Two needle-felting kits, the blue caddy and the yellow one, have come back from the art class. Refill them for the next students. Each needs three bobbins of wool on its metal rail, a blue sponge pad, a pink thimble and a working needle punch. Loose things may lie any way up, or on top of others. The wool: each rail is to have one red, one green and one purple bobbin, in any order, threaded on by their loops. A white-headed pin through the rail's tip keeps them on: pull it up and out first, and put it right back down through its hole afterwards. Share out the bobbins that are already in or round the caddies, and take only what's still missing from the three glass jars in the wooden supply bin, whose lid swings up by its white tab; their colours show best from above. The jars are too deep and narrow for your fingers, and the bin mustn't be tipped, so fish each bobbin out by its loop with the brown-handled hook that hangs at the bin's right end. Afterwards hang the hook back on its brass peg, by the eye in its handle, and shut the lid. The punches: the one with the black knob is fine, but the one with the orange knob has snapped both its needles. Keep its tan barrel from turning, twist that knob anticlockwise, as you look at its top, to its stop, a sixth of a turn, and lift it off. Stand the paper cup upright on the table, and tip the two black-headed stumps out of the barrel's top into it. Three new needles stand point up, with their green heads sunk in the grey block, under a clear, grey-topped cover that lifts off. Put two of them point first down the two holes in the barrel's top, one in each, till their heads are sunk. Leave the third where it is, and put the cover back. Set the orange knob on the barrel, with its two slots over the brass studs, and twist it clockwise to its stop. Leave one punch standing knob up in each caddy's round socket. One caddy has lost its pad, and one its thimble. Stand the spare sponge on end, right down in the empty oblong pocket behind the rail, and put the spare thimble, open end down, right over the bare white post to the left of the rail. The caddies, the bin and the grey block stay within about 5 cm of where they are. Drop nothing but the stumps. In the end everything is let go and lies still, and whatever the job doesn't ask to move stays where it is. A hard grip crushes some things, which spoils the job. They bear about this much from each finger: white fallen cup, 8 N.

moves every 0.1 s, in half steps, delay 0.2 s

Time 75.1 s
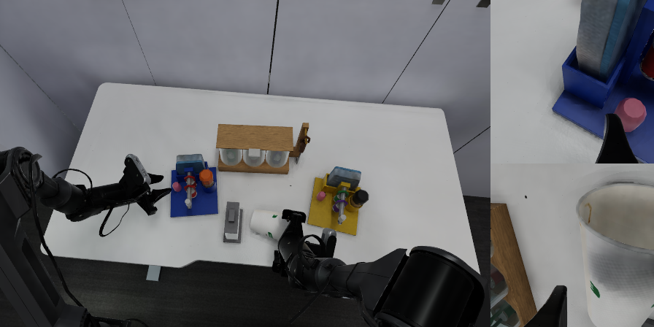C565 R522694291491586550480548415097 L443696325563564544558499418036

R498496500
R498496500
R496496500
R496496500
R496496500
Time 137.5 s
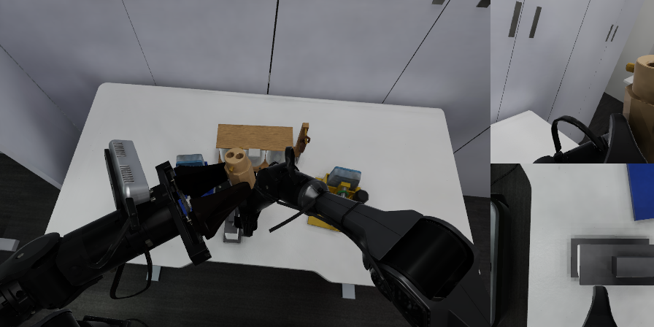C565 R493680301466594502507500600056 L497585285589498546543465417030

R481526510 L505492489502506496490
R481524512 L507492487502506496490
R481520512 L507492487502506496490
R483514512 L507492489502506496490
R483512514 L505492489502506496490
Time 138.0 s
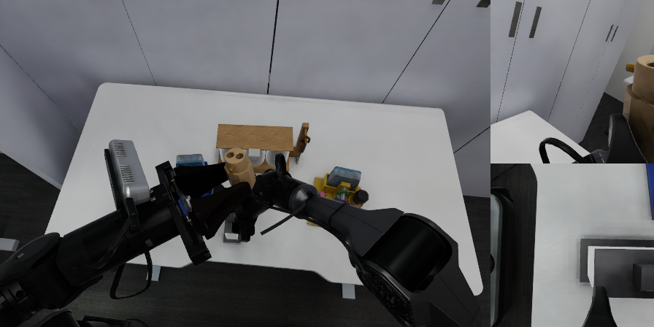C565 R491687300468595500506502600056 L497585285588498547543465417030

R483514514 L505492489502506496490
R483516514 L507492489500506496490
R485512511 L507492487502506496490
R487506511 L507492489502506496490
R489500511 L505492489502506496490
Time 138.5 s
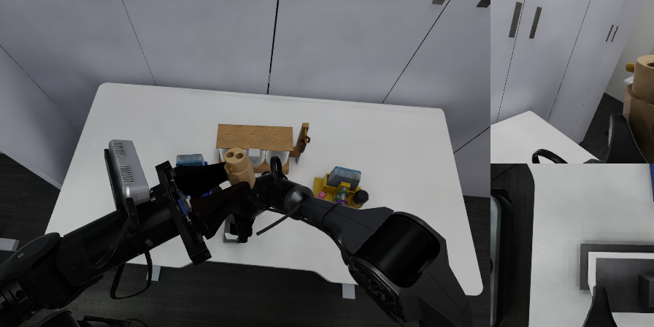C565 R490690300468595500506502600056 L497585285588497547543465417030

R489498513 L505492489502506496490
R489498513 L507492489502506496490
R489498513 L507492487502506496490
R491500511 L507492487502506496490
R491500511 L505492489500506496490
R493500509 L507494489500506496490
R493500509 L507494489502506496490
R493500509 L505492489502506496490
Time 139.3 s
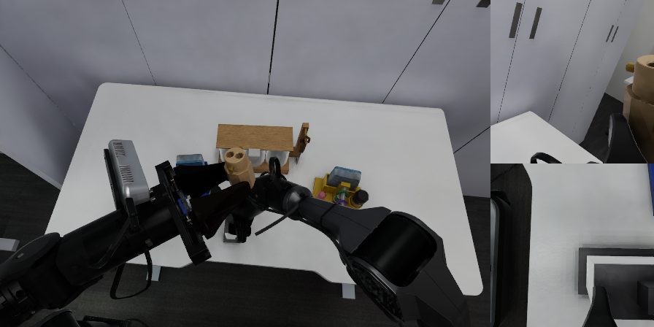C565 R489690300467594501506501600056 L497585285588497547543465417030

R493500507 L505492489502506496490
R495500507 L507492489500506496490
R495500507 L507492487502506496490
R495500507 L507492489502506496490
R495500507 L505492489502506496490
R495500507 L505492489500506496490
R497500506 L507492489500506496490
R496500504 L507492487502506496490
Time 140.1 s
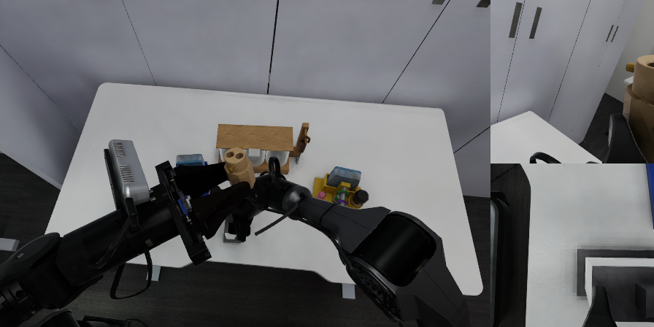C565 R489690301467594501507501600056 L497585285588497547543465417030

L505492489502506496490
L505492489502506496490
L505492489500506496490
L507492487502506496490
L507492487502506496490
L505492489502506496490
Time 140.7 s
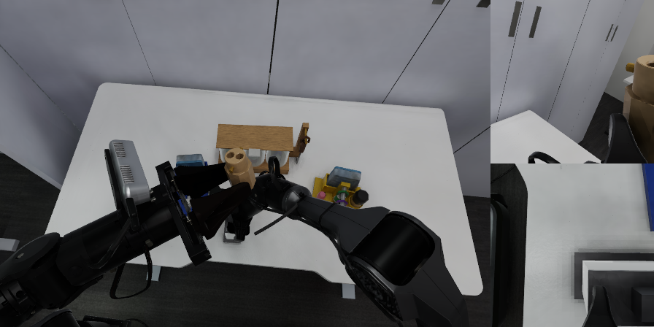C565 R488690301466594502507500600056 L497585285589498546543465417030

L505492489502506496490
L505492489502506496490
L507492487502506496490
R500500500498502500494 L507492487502506496490
R500500500498502500494 L505492489502506496490
R502500500498500500488 L505492489502506496490
R502502498498500498488 L505492489500506496490
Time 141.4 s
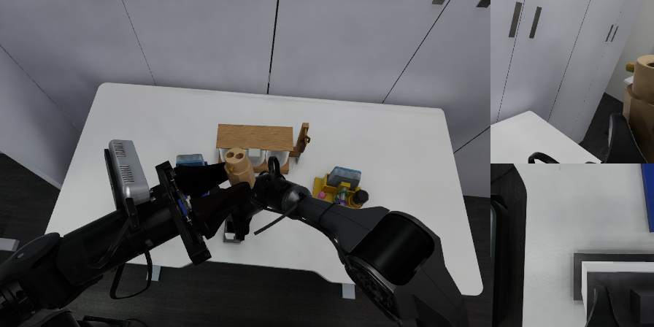C565 R488690301466594502507500600053 L497585285588497547543465417030

R504502498498500498488 L507492487502506496490
R504502498498500498488 L507492487502506496490
R506502497498500498488 L505492489502506496490
R506502497498500498488 L505492489502506496490
R506502497498500498488 L505492489500506496490
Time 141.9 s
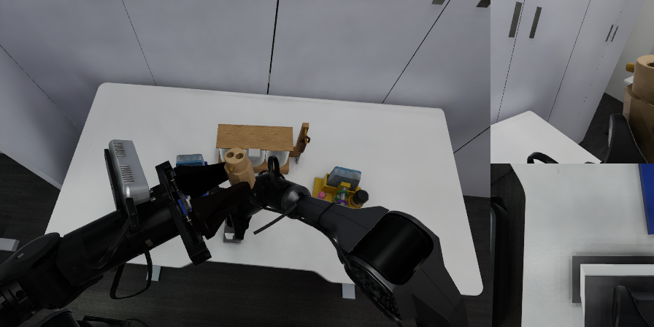C565 R488690302466594502508500600031 L497585285588497547543465417030

R506502497498500498494 L507492487502506496490
R506502497498500498494 L507492487502506496490
R504502498498500498494 L505492489502506496490
R504500498500500498504 L505492489502506496490
L505492489500506496490
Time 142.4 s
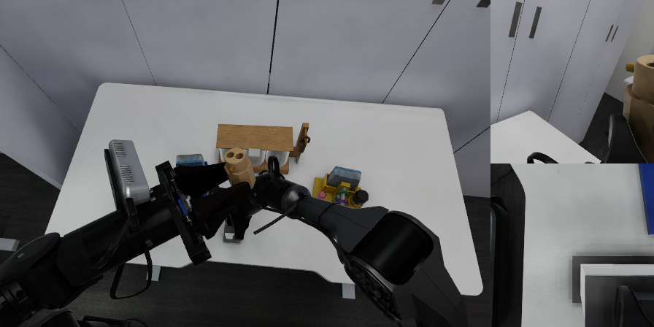C565 R488690302466594502508500600030 L497585285588498547543465417030

L507492487502506496490
R504500498 L507492487502506496490
R504500498 L505492489502506496490
R504500498 L505492489502506496490
R504502498 L505492489500506496490
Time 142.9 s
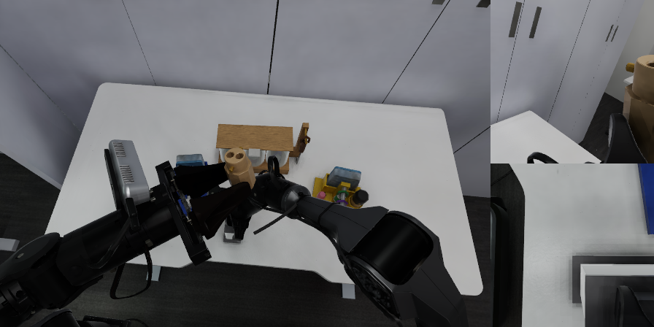C565 R488690302466594502508500600030 L497585285588498547543465417030

R504500498 L507492487502506496490
R504500498 L507492487502506496490
R504502498 L505492489502506496490
R504500498 L505492489502506496490
R504500498 L505492489500506496490
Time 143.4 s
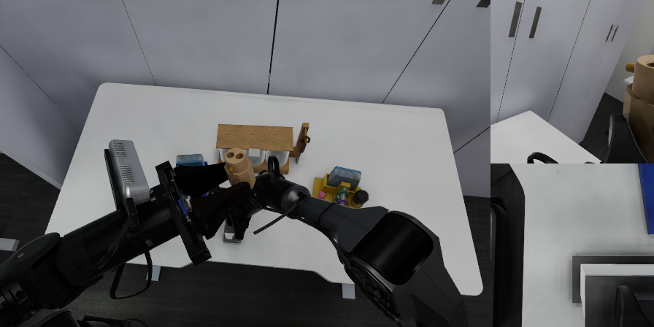C565 R488690302466594502508500600030 L497585285588498547543465417030

R504500498 L507492487502506496490
R504502498 L507492489502506496490
R504500498 L505492489502506496490
L505492489502506496490
R504500498 L505492489500506496490
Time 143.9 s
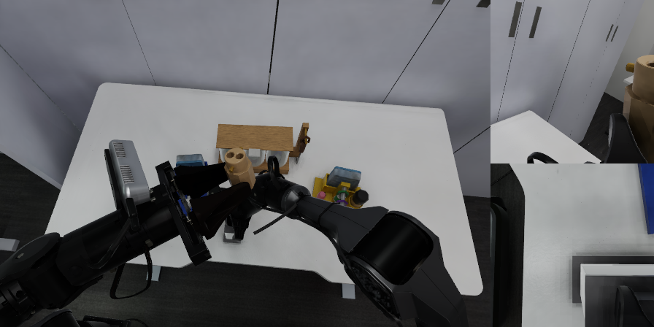C565 R488690302466594502508500600030 L497585285589498546543465417030

L507492487502506496490
L507492489502506496490
L505492489502506496490
L505492489502506496490
L505492489502506496490
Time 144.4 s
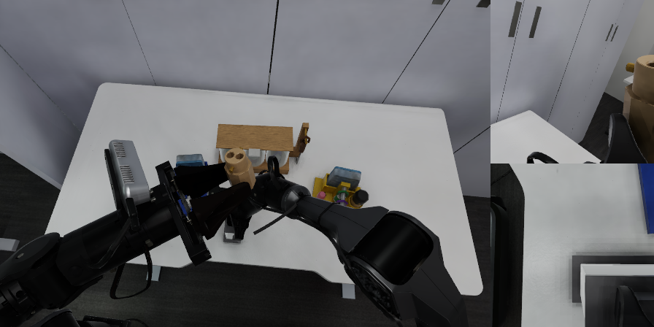C565 R488690302466594502508500600030 L497585285589498546543465417030

L507492487502506496490
L507492487502506496490
L505492489502506496490
L505492489502506496490
R500490500 L505492489500506496490
R500478500 L507492487502506496490
R498456500 L507492487502506496490
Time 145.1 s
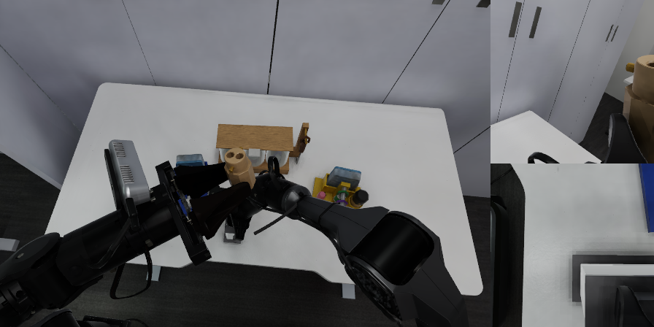C565 R488690302466594502508500600030 L497585285589498546543465417030

R498438500 L505492489502506496490
R496416502 L505492489502506496490
R492404503 L505492489500506496490
R489396507 L507492487502506496490
R487390507 L507492487502506496490
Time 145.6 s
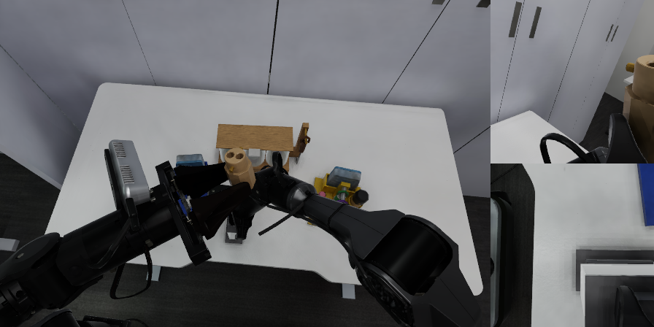C565 R490682301468595501507501600030 L497585285589498546543465417030

R459424494503496506500 L505492489502506496490
R432456480503492506500 L505492489502506496490
R415482470502488504500 L505492489500506496490
R415510470500488504500 L507492489502506496490
R421530471500490502500 L507492487502506496490
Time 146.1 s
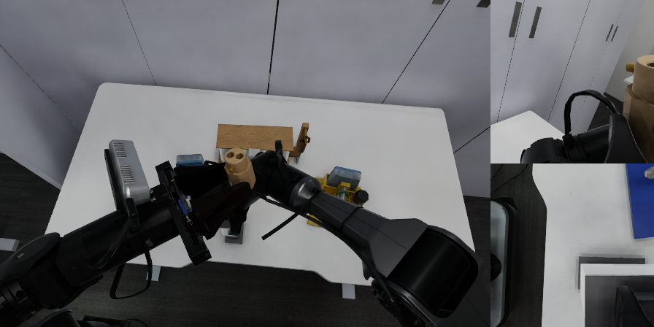C565 R485668299467594500505501600030 L497585285589498546543465417030

R423542475500490504500 L505492489502506496490
R444528485502494504500 L505492489502506496490
R445530489505494506500 L505492489500506496490
R441534493505496508500 L507492487502506496490
R437540496505496508500 L507492487502506496490
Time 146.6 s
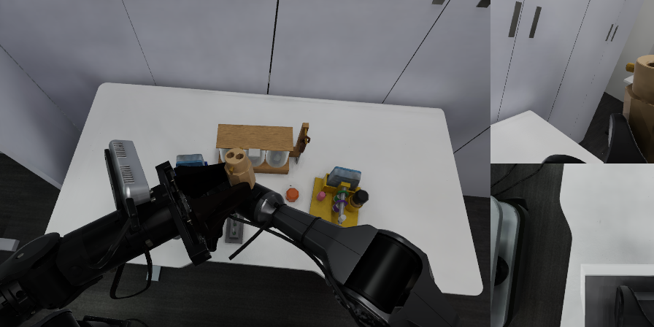C565 R473676292469595496497503600030 L497585285589498546543465417030

R445532495505496508500 L505492489502506496490
R456528498505498508500 L505492489502506496490
R464522503505500508500 L505492489500506496490
R468518507505500508500 L507492489502506496490
R470514507503500508500 L507492489502506496490
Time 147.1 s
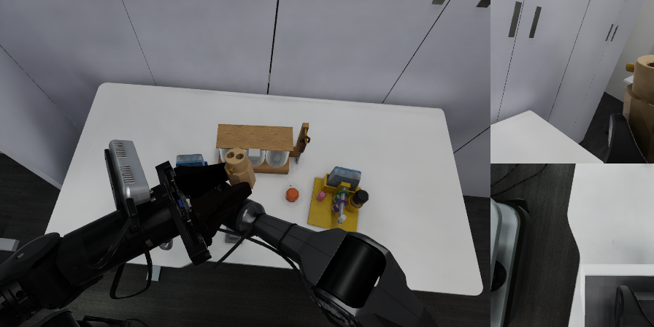C565 R467686289470595495493503600030 L497585285589498546543465417030

R472510507503500508500 L505492489502506496490
R472504505505500510500 L505492489502506496490
R472502507505500510500 L505492489500506496490
R474504506505500510500 L507492487502506496490
R478508504503500508500 L507490489502506496490
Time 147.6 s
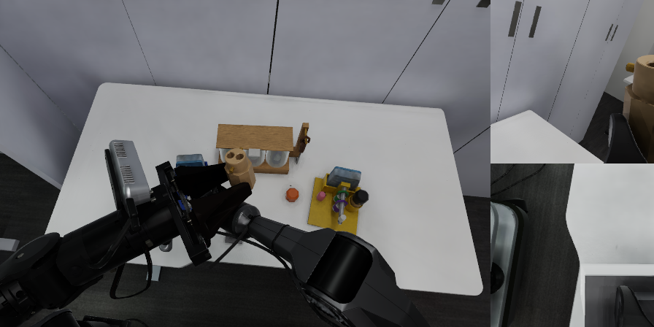C565 R465691289470595496494503600030 L497585285589498546543465417030

R480506504503500506500 L505490489502506496490
R482500504503500506500 L505490489502506496490
R482498504503500506500 L505490489502506496490
R482498504503500506500 L505490489502506496490
R482498504503500506500 L507490489502506496490
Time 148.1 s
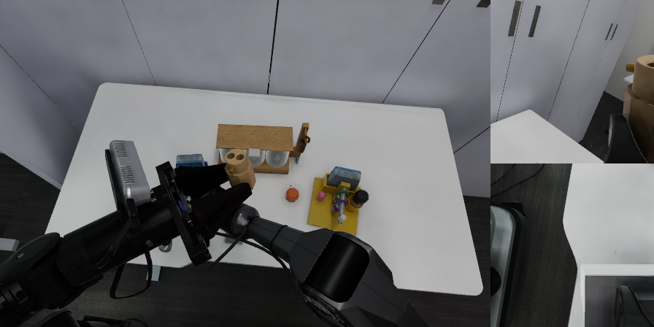C565 R465692289469595496494502600030 L497585284589498546543465416030

R482498504503500506500 L507490489502506496490
R484498503 L505490489502506496490
R490498501 L505490489501506494490
R494498501 L505490489502506496490
L507490489502506496490
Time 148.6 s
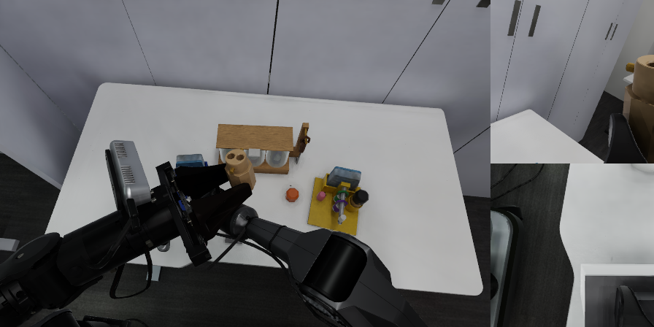C565 R463692290467594497494501600030 L497585284589498546543465416030

L505490489502506496490
L505490489502506496490
L505490489502506496490
L505490489501506494490
L505490489501506494490
L505490489502504496490
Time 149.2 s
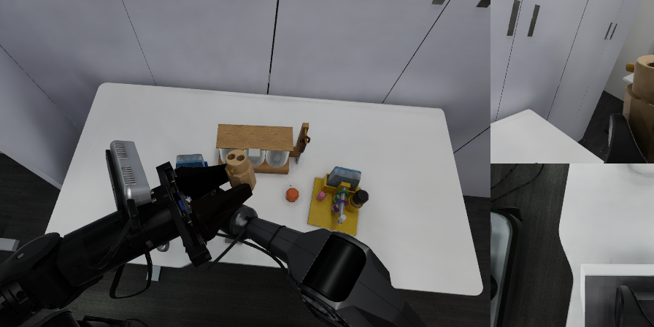C565 R463692290467594497494501600030 L497585284589498546542466416030

L505492491502504496490
L503492492
L505494491
L505494491
L505494491500506496490
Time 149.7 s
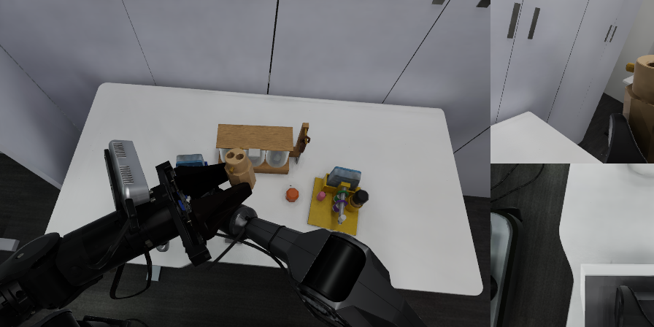C565 R463692290467594497494501600030 L497585284589497546542466416030

L505496491500506496490
L505494489500506496490
L507494489500506496490
L507494489500506496490
L505494489
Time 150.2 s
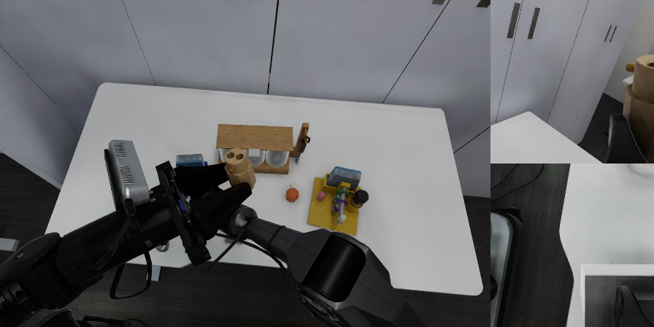C565 R462692290467594497494501600030 L497585284589497546542465416030

L505494491
L505494491
R500500500500500500523 L505494489
R500500500500500500523 L505494489
R502500500500500500514 L505494489
L505494489
L505494489
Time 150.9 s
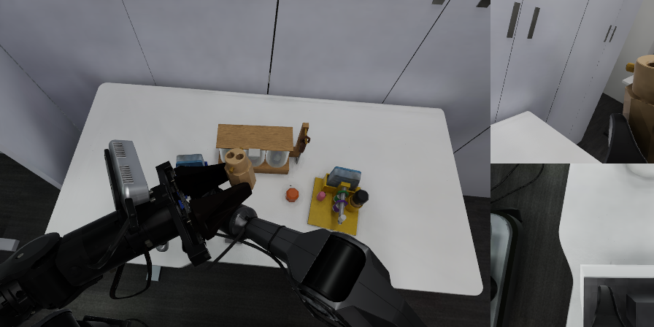C565 R462692290466594497494501600051 L497585284589497546542465416030

L505494491
L505494491
L505494489
L507494489502506498490
R510476499 L507494489502506498490
R518450500 L505494489502506498490
R527432512502504500500 L505494491
R536428523504508498500 L505492491
R546458546512514495500 L505492491502504496490
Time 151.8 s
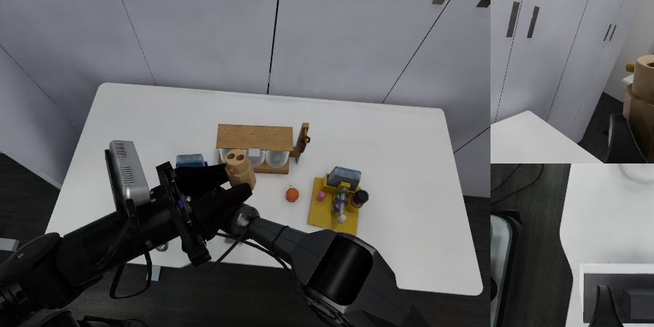C565 R462687290465594498493500600052 L497585284589498546542466416030

R554488569517522492500 L505492491502504496490
R553506576519524492500 L505492491500504496490
R550510582522524496495 L505492491
R548504586524524498495 L505494491
R546500584524522500500 L505494491
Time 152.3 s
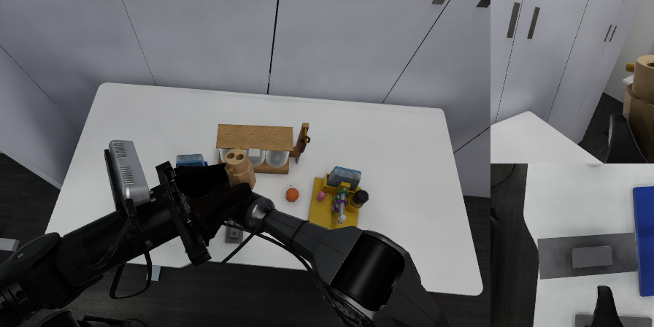C565 R470680299467594510503490600051 L497585284589497546542466416030

R548496586526522502500 L505494491
R548492586529522505500 L505492491
R546490582527520506500 L505492491
R546486584527518510494 L505494491
R548482584529516513494 L505494491
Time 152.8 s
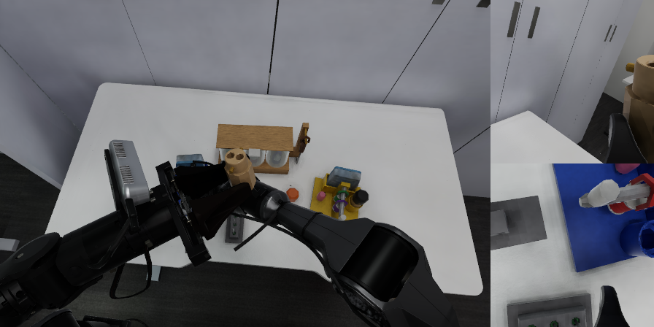C565 R479680315469590530516474595048 L497585284589497546542465416030

R545480576527514514494 L505492491
R545474572528510522492 L505492491
R544470568529504530493 L505492491
R533474551520500526491 L505494491
R519482530512498519494 L505492491
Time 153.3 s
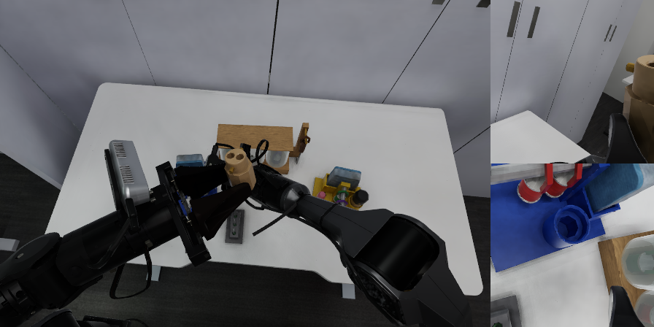C565 R487677329465579549528459587036 L497585284589497546542465416030

R515486509504494522500 L505492491
R513486493501488528500 L505494491
R517494468491480531500 L503494492
R520500450481476530500 L503494494
R518512430470476527494 L503494494
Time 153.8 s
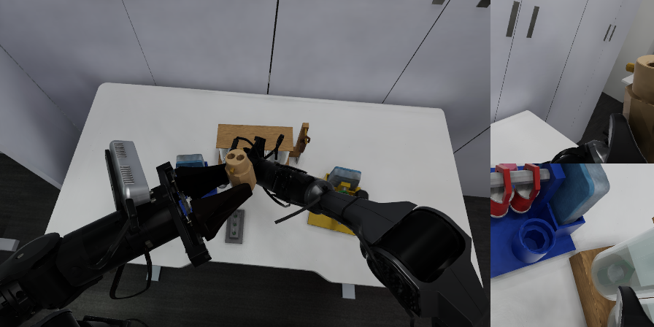C565 R492674333450568553532458585029 L497585284589497546542465416030

R517520418466476525494 L503494494
R517534418464476523491 L503492494
R517546422466478521494 L503494494
R513540443473484516500 L503494494
R512560453477488512500 L503492494
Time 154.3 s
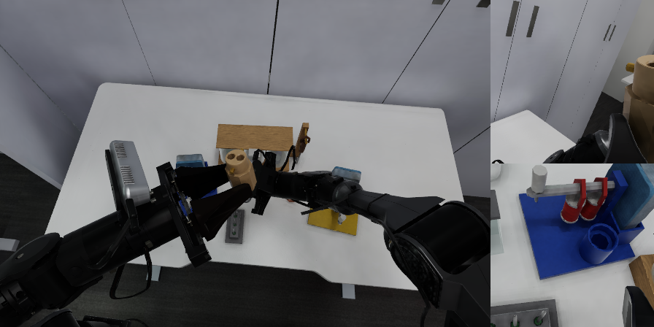C565 R495677319430565530523480595019 L497585284589498546542465416030

R509574461479490510500 L503492494
R509582463481490508500 L503492494
R510564473486494505500 L503492494
R509554483492496505500 L503492494
R507546489494500505500 L503494494
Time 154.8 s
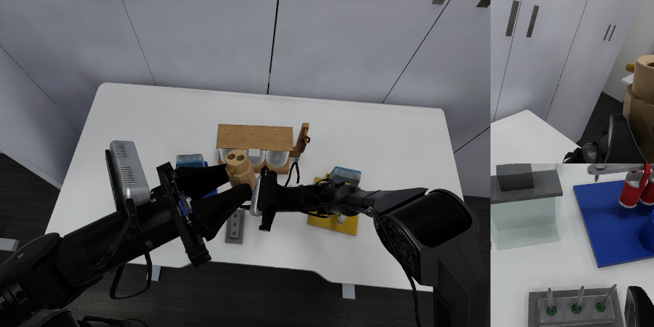C565 R496688310423562514515496599018 L497585284589498546542465416030

R507546491494500505500 L503494494
R507542493494500505500 L503494494
R508534495 L503494494
R506528499 L503494494
R504522502 L504494496
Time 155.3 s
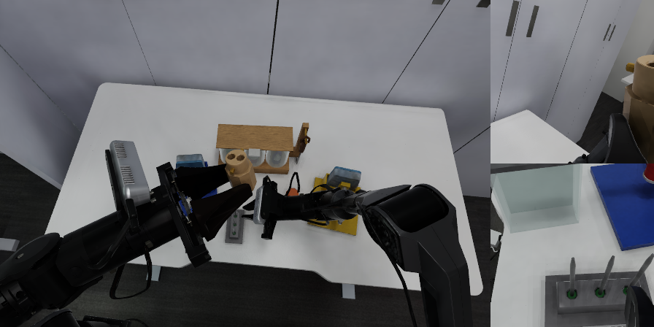C565 R497697306421560511514501599018 L497585284589497546542465416030

R504522502 L502494498
R504522502498502504500
R504522502
R504516504
R505510506
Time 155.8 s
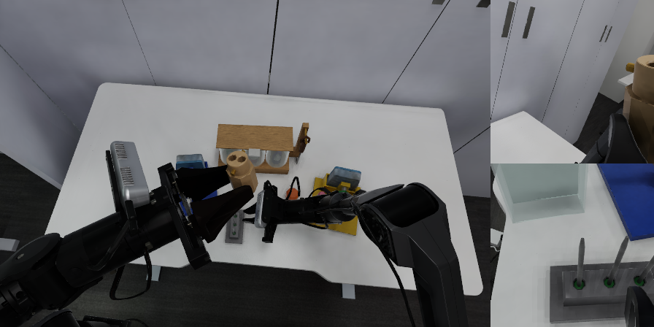C565 R497701305420560510514501599018 L497585283589497544541465416030

R503506506
R503504506
R503506506
R502506504
R502506504
R502506504
R502506504
R502506504
R502504504
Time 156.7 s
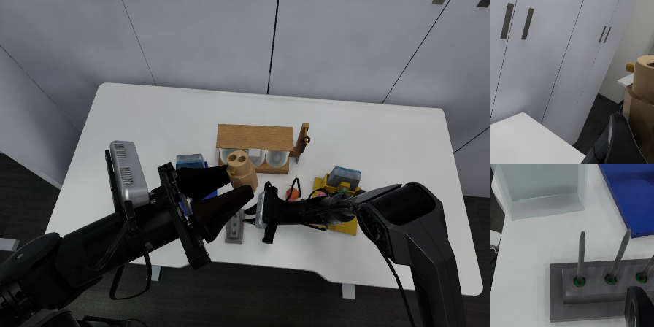C565 R497702305420559510514501599018 L497584283590496544540465415030

R502502504
R502502504
R502502504
R502502504
R502502504
R502502502
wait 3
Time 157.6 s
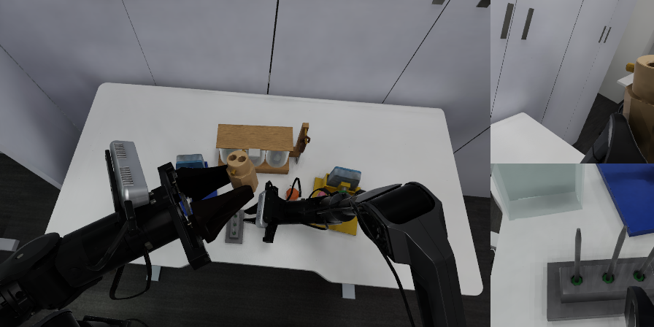C565 R498702306420559511515502599018 L497584283590496544540465415030

R494504503501500506500
R488506505501500514500
R484506505502500520500
R485506507504500522500
R485504507504502524500
R485504507504502524500
R489500507503502516500
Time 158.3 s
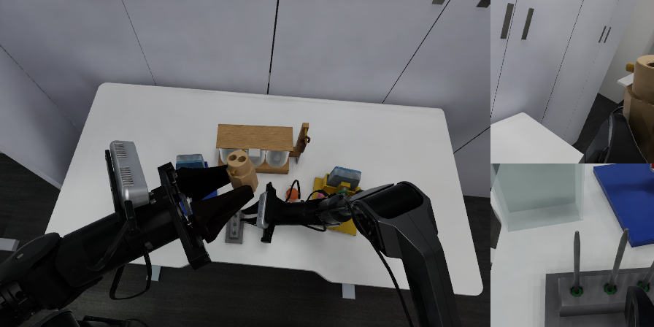C565 R495704306414550511514503599018 L497584283590496544540465415030

R492498505503500508500
R492500503
R488502501502500504500
R486506499503500506500
R486506501503500506500
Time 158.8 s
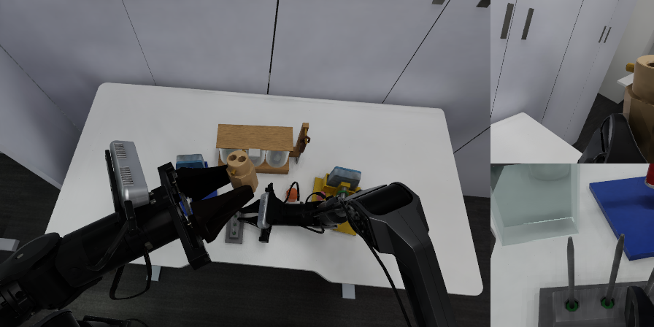C565 R494704307410542513515503599018 L497584283590496544540465415030

R484504499503498506500
R482504498503498506500
R482504496
R482504496500498504500
R484504495
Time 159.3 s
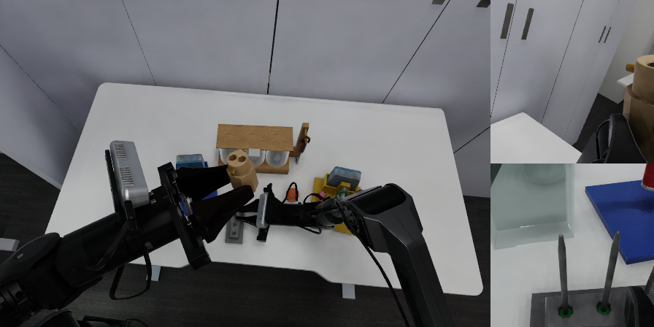C565 R492706308409539514516502599018 L497584283590496544540465415030

R486504497
R490504497
R491502495
R491500495
R491500495
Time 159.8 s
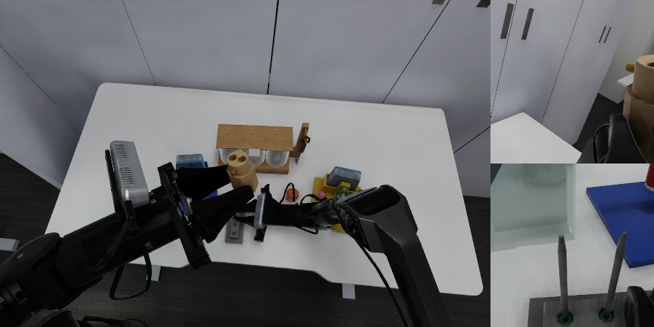C565 R490707308408538514515502599018 L497584283590496544540465415030

R493500495
R493498495
R493498495
R493498495
R493498495
R493500495
R495500494
R498500498
R498500498
hold
R498500498500500500493
R498500498500500500493
R498500498500500500490
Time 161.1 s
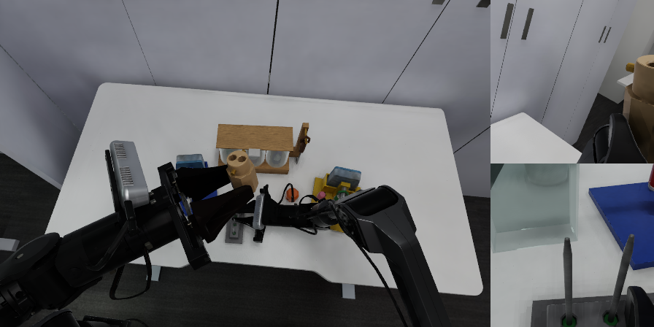C565 R490707308408538513515502599017 L497584283590496544540465415030

R498500498500500500492
R498500498500500500495
hold
hold
hold
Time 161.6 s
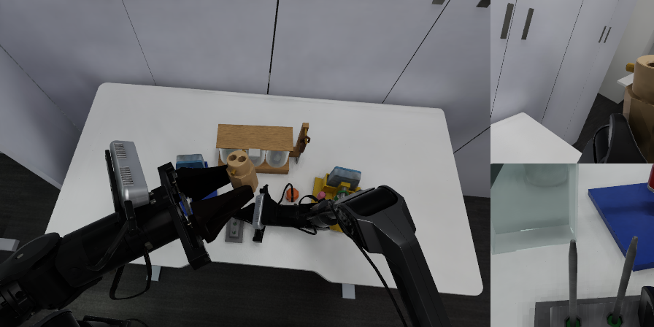C565 R489707308408538514515502599003 L497584283590496544540465415030

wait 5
R500492498
R500484498
R502476498
R500468498
R500458500
R502450500
R497426510508496499499
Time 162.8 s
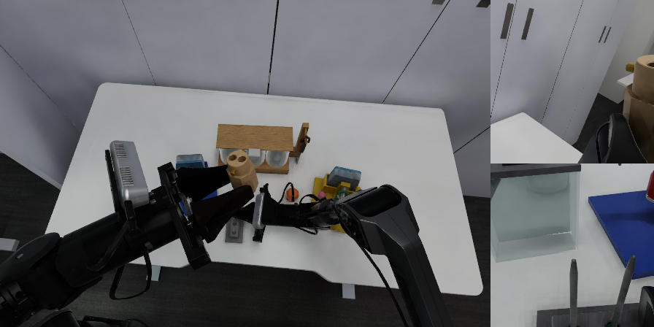C565 R489704308408537514515501599003 L497584283590496544540465415030

R492408519518492500499
R487390533534486501499
R486382541546484500499
R486376545554484499499
R486370549558484499499
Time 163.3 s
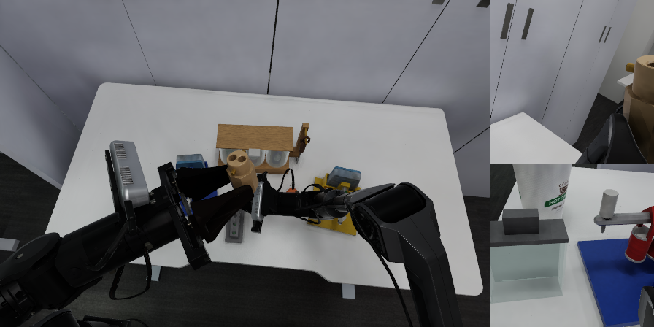C565 R487686311407533513511490599003 L497584283590496544540465415030

R490366545560486499499
R494366541560486497499
R497366534562488496499
R501364532562490496499
R505364530562492494499
